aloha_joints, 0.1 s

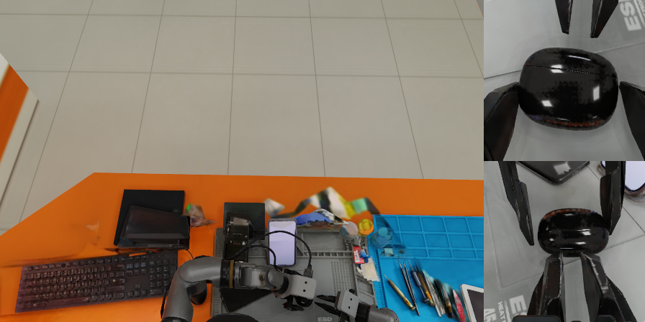R joints 27 -61 -7 1 39 -21 72, 161 -209 33, 30 81 -50, 94 -35 -1, 12. L joints -78 10 -77 2 -59 48 -16, 176 -167 16, -14 -65 -75, -98 21 0, 65. Camera 30 -11 1066, 47 2 -88, 3 -100 -1
[-1.363, 0.179, -1.346, 0.031, -1.038, 0.833, -0.274, 0.80, 0.468, -1.073, -0.116, 0.024, 0.686, -0.370, 1.261, 0.15]

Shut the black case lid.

[-1.365, 0.179, -1.344, 0.029, -1.039, 0.834, -0.276, 0.95, 0.504, -1.096, -0.161, 0.036, 0.727, -0.383, 1.299, 0.55]
